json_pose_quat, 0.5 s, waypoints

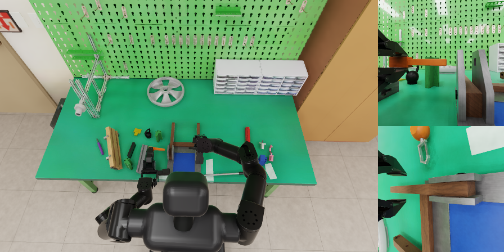R 608 -61 76, 57 4 -82, 1 100 5, 45. L 521 250 75, 100 3 -1, -1 0 -100, 20. Camera -151 -29 1428, 54 2 -84, 4 -100 0
{"right": {"position": [0.608, -0.061, 0.076], "rotation": [0.298, 0.013, 0.954, 0.023], "gripper": 0.045}, "left": {"position": [0.521, 0.250, 0.075], "rotation": [0.507, -0.509, 0.494, -0.490], "gripper": 0.020}}

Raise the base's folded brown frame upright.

{"right": {"position": [0.650, -0.056, 0.034], "rotation": [0.311, -0.003, 0.950, 0.000], "gripper": 0.044}, "left": {"rotation": [0.507, -0.509, 0.493, -0.491], "gripper": 0.008}}
